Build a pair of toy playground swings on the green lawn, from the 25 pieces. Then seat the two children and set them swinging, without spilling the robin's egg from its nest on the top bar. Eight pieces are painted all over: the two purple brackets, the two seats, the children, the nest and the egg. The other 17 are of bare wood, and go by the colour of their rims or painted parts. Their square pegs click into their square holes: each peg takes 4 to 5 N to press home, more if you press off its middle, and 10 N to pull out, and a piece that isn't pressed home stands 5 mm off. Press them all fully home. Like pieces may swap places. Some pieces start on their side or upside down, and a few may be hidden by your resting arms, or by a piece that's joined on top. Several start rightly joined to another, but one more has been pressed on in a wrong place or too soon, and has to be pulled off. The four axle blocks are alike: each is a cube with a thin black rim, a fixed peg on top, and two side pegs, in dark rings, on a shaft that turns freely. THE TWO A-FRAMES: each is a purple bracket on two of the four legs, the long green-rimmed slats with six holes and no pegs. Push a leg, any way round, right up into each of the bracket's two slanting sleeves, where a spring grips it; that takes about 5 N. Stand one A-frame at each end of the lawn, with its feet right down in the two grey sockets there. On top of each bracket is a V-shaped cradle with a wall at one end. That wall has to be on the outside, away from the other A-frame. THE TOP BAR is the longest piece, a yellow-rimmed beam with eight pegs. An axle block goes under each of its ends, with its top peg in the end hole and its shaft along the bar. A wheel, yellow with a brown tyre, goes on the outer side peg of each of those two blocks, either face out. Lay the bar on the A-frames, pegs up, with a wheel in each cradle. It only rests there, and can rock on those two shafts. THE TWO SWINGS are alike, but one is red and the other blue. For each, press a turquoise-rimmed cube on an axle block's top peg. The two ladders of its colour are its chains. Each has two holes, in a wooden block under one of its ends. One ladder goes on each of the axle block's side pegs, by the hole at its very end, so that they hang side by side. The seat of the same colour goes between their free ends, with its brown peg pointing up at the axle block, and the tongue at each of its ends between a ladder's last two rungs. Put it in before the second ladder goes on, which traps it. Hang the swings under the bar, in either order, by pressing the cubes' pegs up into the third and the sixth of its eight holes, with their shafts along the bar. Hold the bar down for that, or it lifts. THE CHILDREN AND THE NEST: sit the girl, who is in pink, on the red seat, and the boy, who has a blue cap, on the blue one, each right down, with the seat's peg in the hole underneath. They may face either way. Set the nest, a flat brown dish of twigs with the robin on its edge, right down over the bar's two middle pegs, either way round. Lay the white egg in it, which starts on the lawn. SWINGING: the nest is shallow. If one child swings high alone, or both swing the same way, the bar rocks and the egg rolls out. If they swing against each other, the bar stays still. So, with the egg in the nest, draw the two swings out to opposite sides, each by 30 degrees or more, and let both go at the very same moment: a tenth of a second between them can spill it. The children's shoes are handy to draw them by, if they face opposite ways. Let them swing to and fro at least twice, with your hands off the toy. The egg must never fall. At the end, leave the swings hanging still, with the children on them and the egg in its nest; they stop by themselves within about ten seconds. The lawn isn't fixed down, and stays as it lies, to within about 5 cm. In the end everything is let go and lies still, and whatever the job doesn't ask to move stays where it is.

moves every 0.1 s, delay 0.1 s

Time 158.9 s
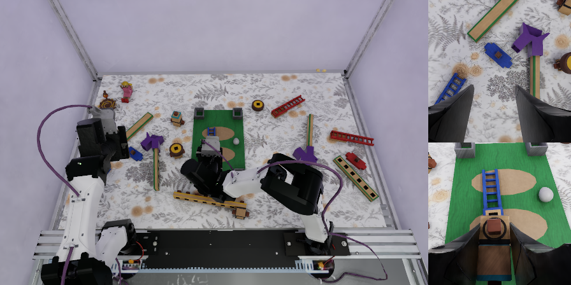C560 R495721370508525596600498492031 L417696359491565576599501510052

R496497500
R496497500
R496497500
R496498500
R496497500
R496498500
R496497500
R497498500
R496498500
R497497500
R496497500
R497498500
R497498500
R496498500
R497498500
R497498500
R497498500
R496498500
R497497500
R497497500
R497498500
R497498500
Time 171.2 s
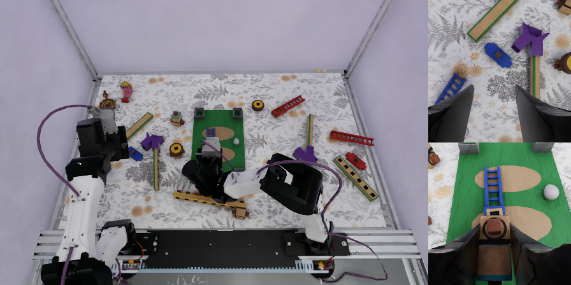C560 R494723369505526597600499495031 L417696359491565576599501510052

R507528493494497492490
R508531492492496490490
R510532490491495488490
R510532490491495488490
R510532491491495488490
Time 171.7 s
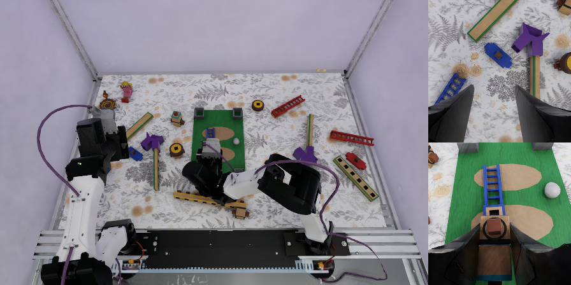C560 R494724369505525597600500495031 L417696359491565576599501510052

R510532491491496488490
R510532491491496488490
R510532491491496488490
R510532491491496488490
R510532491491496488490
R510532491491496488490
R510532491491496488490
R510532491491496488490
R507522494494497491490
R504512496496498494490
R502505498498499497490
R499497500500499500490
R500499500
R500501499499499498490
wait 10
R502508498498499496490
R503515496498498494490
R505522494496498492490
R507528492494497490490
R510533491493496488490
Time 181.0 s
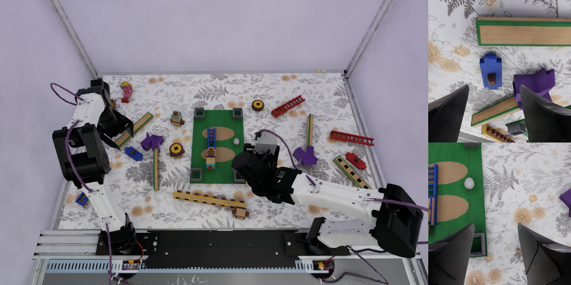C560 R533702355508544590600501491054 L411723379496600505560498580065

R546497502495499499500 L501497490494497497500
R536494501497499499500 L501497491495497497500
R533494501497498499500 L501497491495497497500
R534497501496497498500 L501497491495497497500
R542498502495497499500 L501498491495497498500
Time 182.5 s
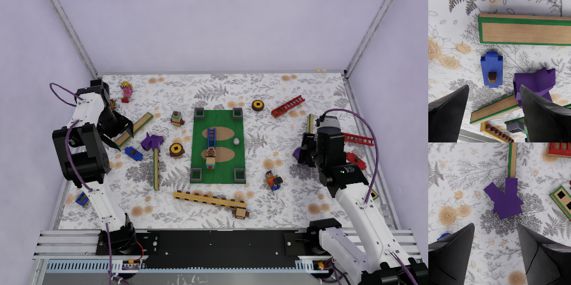C560 R579702357512563576599499485054 L411723378498600503559499581065

R511483507504495500500 L501498494497499498500
R508483507503495500500 L501498496
R507482507504496500500 L501499497
R508481507504497500500 L501499497
R508482507504498499500 L501499497
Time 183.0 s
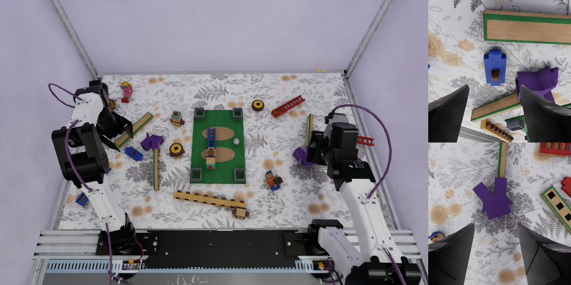C560 R584701357510567574599499487054 L411723377498600502558499581065

R509482507504498499500 L501499497
R509483507504498499500 L501499497
R507483507504498499500 L501499497
R504483506505498499500
R501483507506498499500
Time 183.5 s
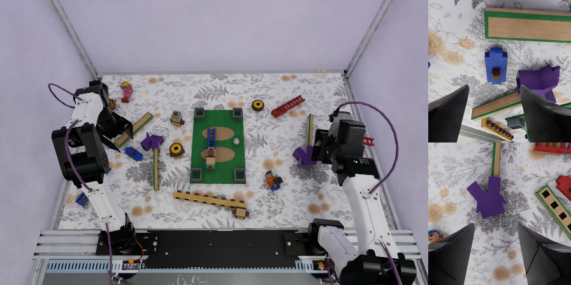C560 R586701357509569571599499488054 L411723377499600501558500581065

R501483506507498499500
R502483507507499499500
R502483507507499499500
R503483507507499498500
R503483507507499498500
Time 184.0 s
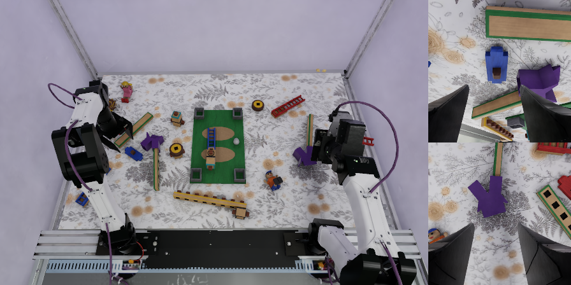C560 R586701357508570571599500488054 L411722377499600501558500581065

R503483507507500498500
R503483507507500499500
R503483507507500499500
R503483507507500499500
R503483507507500499500
R503483507507500499500
R502484507507500499500
R501486506506499499500
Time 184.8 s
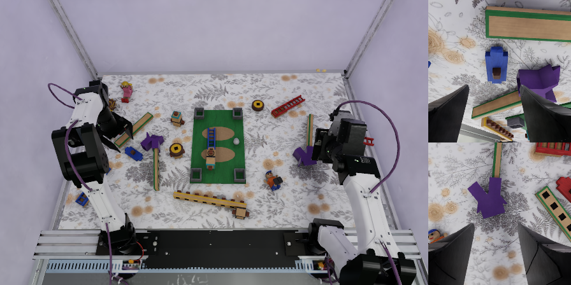C560 R586699357509568573599500488054 L411722377499600500558500581065

R500490505505499499500
R501493505504499499500
R501494504503500499500
R501494504503500499500
R501494504503500499500
R501494504503500499500
R501494504503500499500
R501495504503500499500
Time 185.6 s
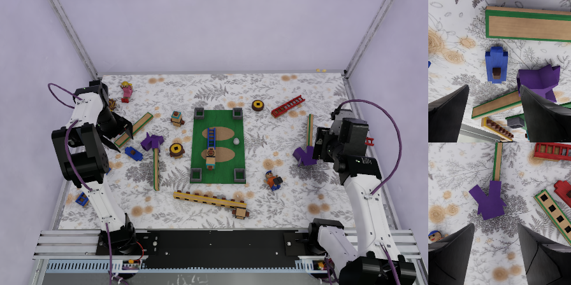C560 R586698358509567574599500489054 L411722377499600500558500581065

R500496504503500499500
R500497503
R500498502
hold
hold
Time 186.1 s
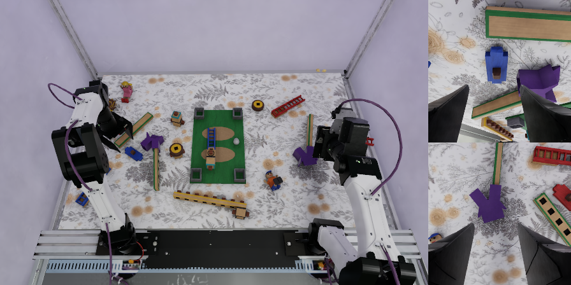C560 R586697358509565575599499489054 L411723377499600500558500581065

hold
L502507501
L505514501499500500500
L506522501
L506527500
L506528499499501499500
L505524499
L504520501
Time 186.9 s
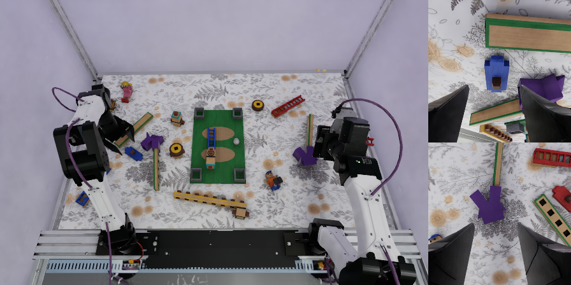C560 R586697359509565576599499489054 L411729377500600498557501582065

L505518500
L505517499
L505517498
L505515498
L505515498
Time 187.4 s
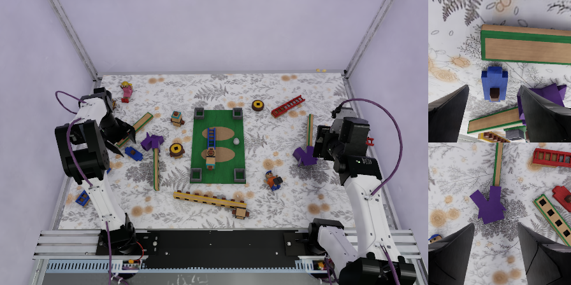C560 R586697359509565576599499489054 L411733377500600499557500582065

L505514497
L505513497
L505511496
L505509497
L505508496
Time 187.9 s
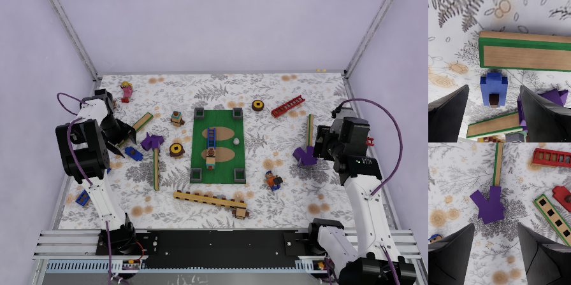C560 R586697359509565576599499489054 L411734378500600500557500582065

L505508496
L506508496
L506508496
L506507496
L505508495
L505507495
L505507495
L506507496
L506507496
L506508496
L505507496
L505507495
L505507496
L505507496
L506507496
L506507496
L505507496
L505507496
L505507496
L506507496
L505507496
L505507496
L505507496
L505506497
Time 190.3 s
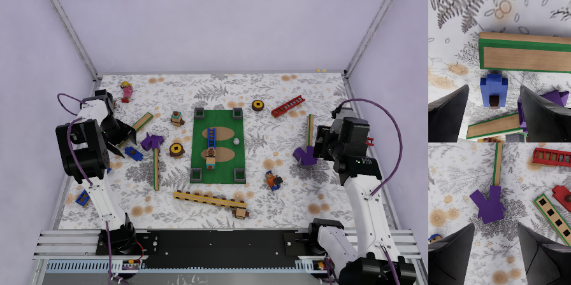C560 R587697359509565576599499489054 L411735378500600500557500582065

L505506497
L504505497
L504505497
L504504497
L503503498
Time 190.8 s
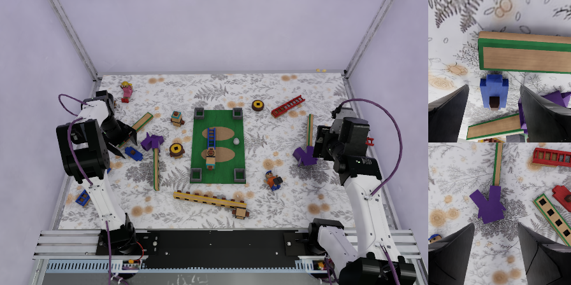C560 R587697359509565576599499489054 L412736377500600499557500582065

L503503498
L503502498
L503502498
L503502498
L502502499
L502502499
L502502499
L502502499
L502502499
L502502499
L502502499
L501501499
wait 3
L500500500500500500460
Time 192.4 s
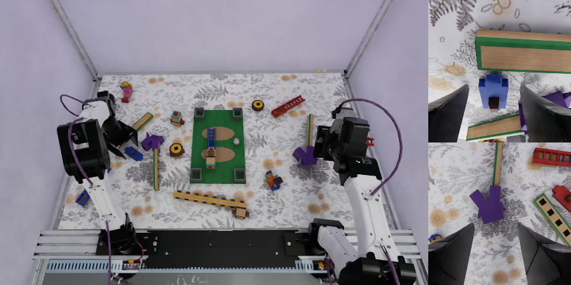C560 R587697359509565576599499489054 L412736377500600499558501582065

L500500500500500500460
L500500500500500500460
L500500499500500500468
L500500499500500500468
L500500499500500500468
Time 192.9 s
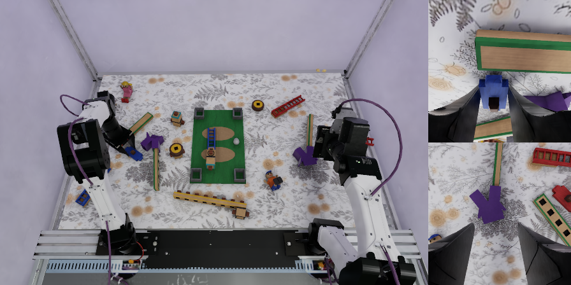C560 R587697359509565576599499489054 L412736377500600499558501582033

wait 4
R495500501503501503500 L500493499
R489500502505501506500 L500486499
R475500506509503510500 L500477499
R462498511512503512500 L500467499
R460496514512504513500 L499462502
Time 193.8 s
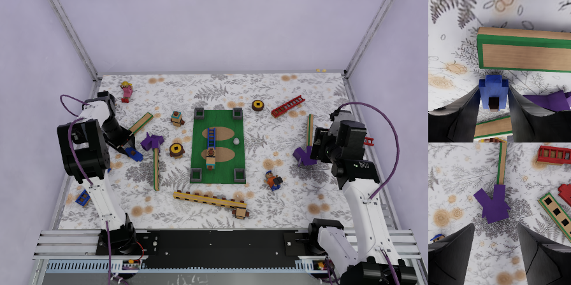C560 R581699359505562578599504490054 L413736375501600496558502582033

R462495516512507513500 L502451506503499500490
R464493518512509513500 L506443507504498499490
R464494517511509512500 L508442505503497498490
R463495517511509512500 L516441505503495494490
R464495518511510512500 L522443503503493491490
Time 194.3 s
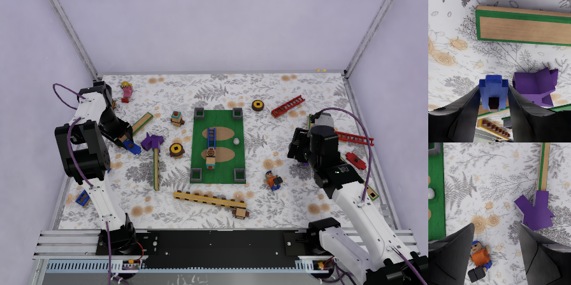C560 R564700362499554584598516491054 L414722379502600499556499583033

R463495517511510512500 L525446502502492490490
R462494518511510512500 L531448504502491488490
R462493518511511513500 L536449506502490487490
R463493518511510513500 L538453507501490487490
R462493518511510513495 L541460507500489485490
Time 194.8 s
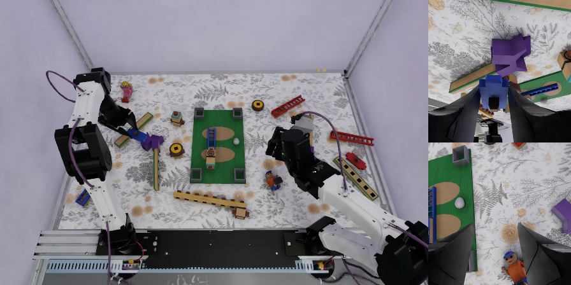C560 R547702366497547588596526489054 L424708382515599503547491588033

R461492518511509513495 L543467508498489484490
R461491518511509512500 L542474509497489484490
R459488518512509513500 L544480511495489484490
R457483520513509514500 L545484513495488483490
R456478521513508515500 L544486513495489483490
